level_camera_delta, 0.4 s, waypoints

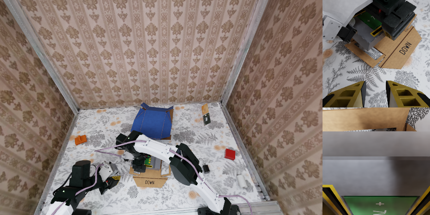R -105 816 352, 12 99 10, 10 -11 99, 82. L -229 777 258, 64 61 47, 59 0 -81, 25. Camera 896, -1 74 67, 100 1 0

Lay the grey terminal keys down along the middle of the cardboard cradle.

R522522493498497485459 L500499500500500500501
